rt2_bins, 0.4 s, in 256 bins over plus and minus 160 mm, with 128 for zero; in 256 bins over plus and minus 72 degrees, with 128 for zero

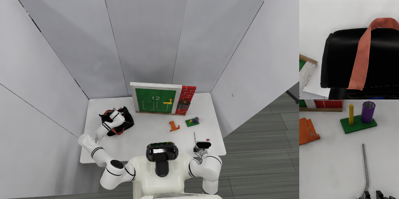R 189 -321 45, 50 -4 -87, -7 -100 0, 16. L 462 303 181, 45 17 -88, -35 94 1, 33. Camera -85 50 1371, 49 -1 -87, -6 -100 -2

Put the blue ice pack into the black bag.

0 128 128 128 128 128 128 187 129 128 119 126 133 127 255
